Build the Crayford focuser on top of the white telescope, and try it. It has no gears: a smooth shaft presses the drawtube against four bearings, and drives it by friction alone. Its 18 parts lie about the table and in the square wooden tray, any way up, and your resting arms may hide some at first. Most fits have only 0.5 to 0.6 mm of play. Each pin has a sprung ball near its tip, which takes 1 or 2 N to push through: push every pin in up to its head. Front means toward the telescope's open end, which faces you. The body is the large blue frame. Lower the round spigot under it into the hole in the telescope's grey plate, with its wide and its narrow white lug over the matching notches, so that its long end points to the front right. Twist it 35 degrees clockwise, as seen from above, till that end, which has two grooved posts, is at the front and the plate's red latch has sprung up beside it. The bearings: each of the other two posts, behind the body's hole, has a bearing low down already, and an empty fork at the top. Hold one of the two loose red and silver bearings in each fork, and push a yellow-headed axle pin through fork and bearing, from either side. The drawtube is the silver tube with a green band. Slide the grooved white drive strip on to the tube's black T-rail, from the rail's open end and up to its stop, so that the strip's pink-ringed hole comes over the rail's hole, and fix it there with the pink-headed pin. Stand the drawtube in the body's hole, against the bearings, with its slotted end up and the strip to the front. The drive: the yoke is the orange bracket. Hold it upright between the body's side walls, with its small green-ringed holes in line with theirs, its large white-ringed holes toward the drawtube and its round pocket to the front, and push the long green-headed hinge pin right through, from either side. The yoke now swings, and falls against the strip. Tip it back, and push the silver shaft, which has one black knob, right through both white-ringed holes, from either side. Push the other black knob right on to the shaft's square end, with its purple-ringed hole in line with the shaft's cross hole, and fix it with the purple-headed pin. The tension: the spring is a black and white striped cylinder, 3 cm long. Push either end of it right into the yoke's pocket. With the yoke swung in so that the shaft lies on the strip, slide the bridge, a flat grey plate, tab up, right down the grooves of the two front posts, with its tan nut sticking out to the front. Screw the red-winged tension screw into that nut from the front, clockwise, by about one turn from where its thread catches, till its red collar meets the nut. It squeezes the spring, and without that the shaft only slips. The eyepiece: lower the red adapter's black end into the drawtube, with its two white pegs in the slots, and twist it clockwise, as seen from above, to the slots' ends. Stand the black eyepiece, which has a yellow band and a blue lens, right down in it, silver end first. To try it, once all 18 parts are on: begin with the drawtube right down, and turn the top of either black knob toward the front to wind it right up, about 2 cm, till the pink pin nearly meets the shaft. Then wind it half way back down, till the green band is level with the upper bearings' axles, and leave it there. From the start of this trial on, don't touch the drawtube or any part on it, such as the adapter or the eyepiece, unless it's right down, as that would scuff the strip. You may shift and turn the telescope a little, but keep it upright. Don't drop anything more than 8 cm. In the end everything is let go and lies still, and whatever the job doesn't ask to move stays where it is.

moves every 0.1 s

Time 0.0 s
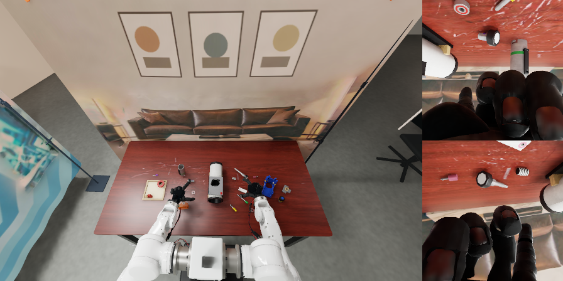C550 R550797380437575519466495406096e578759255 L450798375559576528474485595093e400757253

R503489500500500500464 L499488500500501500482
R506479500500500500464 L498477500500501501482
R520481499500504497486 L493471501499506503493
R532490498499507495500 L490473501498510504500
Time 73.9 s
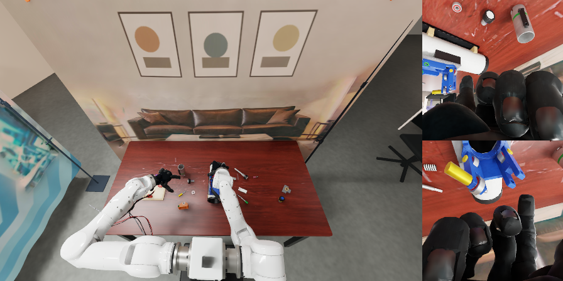C550 R490759392432573495456454422035e534762299 L430763376539591484538500593073e363706280

R471506495505489488500
R477504495503491492500
R478507496503491492500
R473511496505489489500
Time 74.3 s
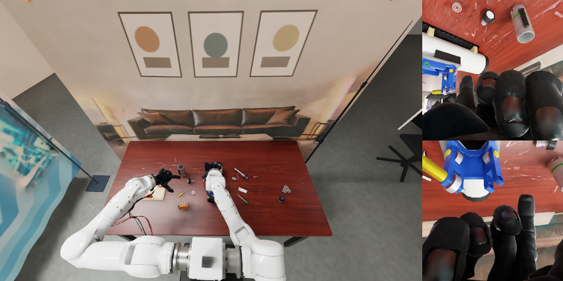C550 R480762391443582491462464415035e533761300 L430763376539591484538500593073e363706280

R467518494506486487500
R469521494506486486500e503497507
R473526494506486486500e504497507
R476528495506486486500
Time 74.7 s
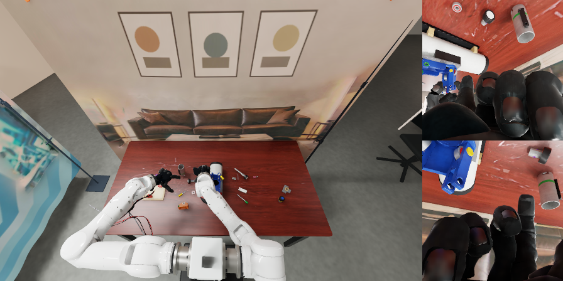C550 R468770389461591489474477406035e533760302 L430763376539591484538500593073e363706280

R479532496505487486500
R481533497506487486500
R484534497506486486500
R485535497505486486500
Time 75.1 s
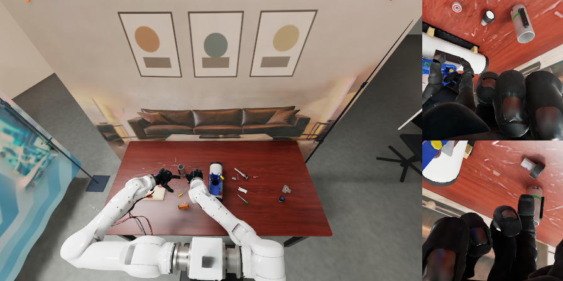C550 R460783387481598490489488401035e533759303 L430763376539591484538500593074e363706280

R489536498505487486500
R489536498506487486500
R491537498506487486500
R493536499505487487500
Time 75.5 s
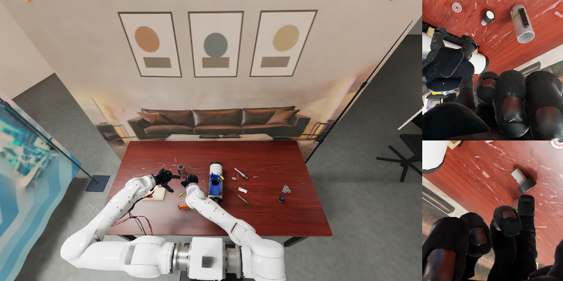C550 R456797386500600496506496400035e533759304 L430763376539591484538500593074e363706280

R496523500504492492500
R498518500503494493500
R497518500503493493500
R498519500503493493500
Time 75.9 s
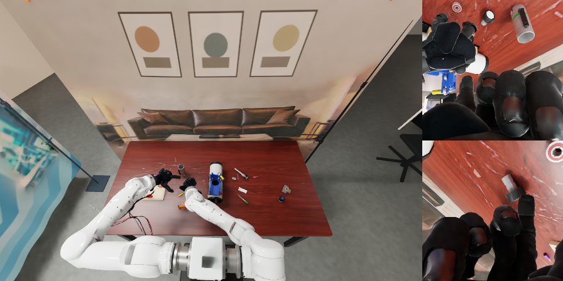C550 R454805386510599501516499401035e532758305 L430763376539591484538500593074e363706280

R499514501503495494500
R500511501502497496500
R501509501501498498500
R502508501
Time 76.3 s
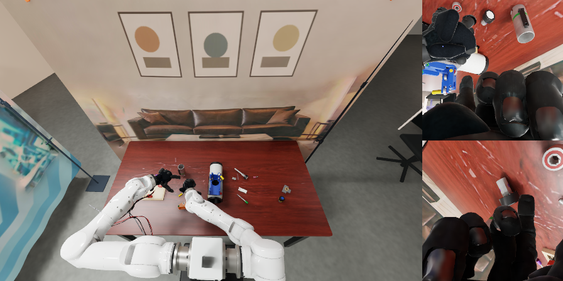C550 R454809386514599503520500402035e531758305 L430763376539591484538500593074e363706280

R501508501501499498500
R501509501e501497505
R501508501501498498500e501497505
R502506502501498498500
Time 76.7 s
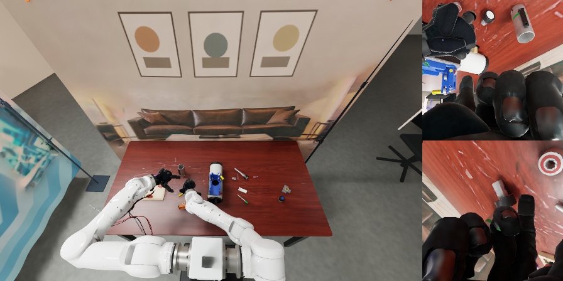C550 R454812386516599504521500402035e531757306 L430763376539591484538500593074e363706280

R502504501
R501502501
hold
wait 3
R502506503
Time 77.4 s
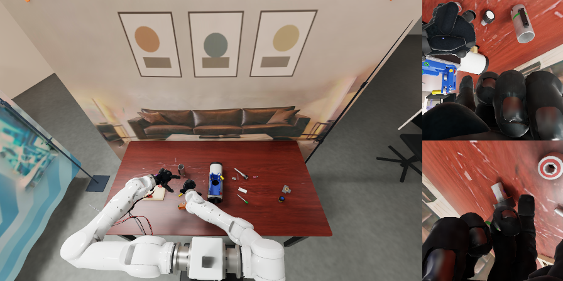C550 R454813387517599504522501402035e531757306 L430763376539591484538500593074e363706280

R503512503500501500500
R504514503500503500500
R502509501
R502507500
